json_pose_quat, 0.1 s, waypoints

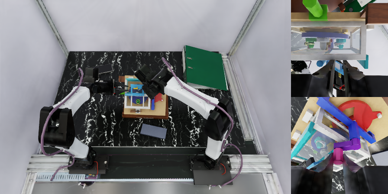R 314 3 199, 55 -1 -83, -65 -63 -42, 16. L 345 125 181, 37 -73 -58, 82 -3 57, 16. Camera -178 10 968, 51 1 -86, 0 -100 -1
{"right": {"position": [0.314, 0.003, 0.199], "rotation": [0.119, -0.865, 0.411, -0.264], "gripper": 0.016}, "left": {"position": [0.345, 0.125, 0.181], "rotation": [0.454, 0.714, 0.528, -0.075], "gripper": 0.016}}

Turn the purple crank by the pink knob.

{"right": {"position": [0.323, -0.011, 0.204], "rotation": [0.140, -0.822, 0.486, -0.264], "gripper": 0.009}, "left": {"rotation": [0.450, 0.718, 0.525, -0.074]}}
